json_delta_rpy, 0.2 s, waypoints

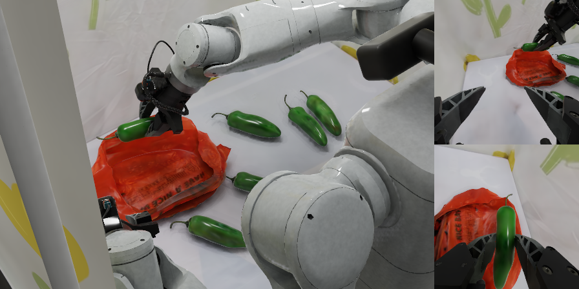R 547 83 113, 38 36 -85, 92 -28 29, 33. L 358 296 141, 78 -23 -58, -29 -96 -2, 79. Camera -296 558 1035, 55 -43 -71, -61 -79 0

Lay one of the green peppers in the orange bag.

{"right": {"position": {"x": 0.1, "y": 3.0, "z": -22.3}, "rotation": {"roll": 0.3, "pitch": -0.3, "yaw": 1.6}, "grip": 0.25}}
